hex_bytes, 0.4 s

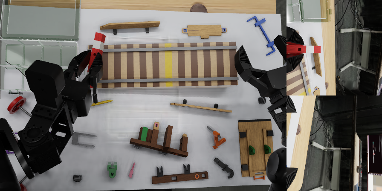R 327 569 179, -27 29 92, 96 3 28, 94. L -61 575 121, 31 56 77, 95 -18 -25, 17. Camera 699, 9 99 7, 100 -9 0

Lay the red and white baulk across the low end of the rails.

80080080080080080000072971D88CA136B06EBFFF
